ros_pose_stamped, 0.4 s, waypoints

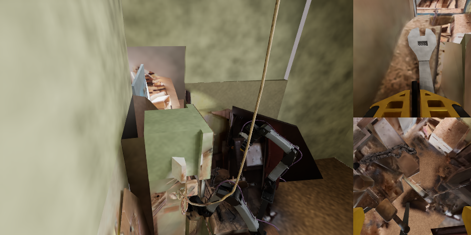R 274 -270 382, 50 0 -86, 2 -100 1, 93. L 492 214 40, 74 -40 -54, -52 -85 -9, 5. Camera 82 961 1201, 52 -73 -44, -81 -58 0
right_pose: {position: {x: 0.2742, y: -0.2702, z: 0.3816}, orientation: {x: 0.965, y: 0.013, z: 0.261, w: 0.003}}
right_gripper: {position: 0.0930}
left_pose: {position: {x: 0.4922, y: 0.2136, z: 0.0402}, orientation: {x: 0.838, y: -0.259, z: 0.472, w: 0.093}}
left_gripper: {position: 0.0049}

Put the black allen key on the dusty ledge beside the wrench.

right_pose: {position: {x: 0.2741, y: -0.2701, z: 0.3817}, orientation: {x: 0.965, y: 0.013, z: 0.261, w: 0.002}}
left_pose: {position: {x: 0.5003, y: 0.2107, z: 0.0485}, orientation: {x: 0.824, y: -0.261, z: 0.492, w: 0.101}}
left_gripper: {position: 0.0000}
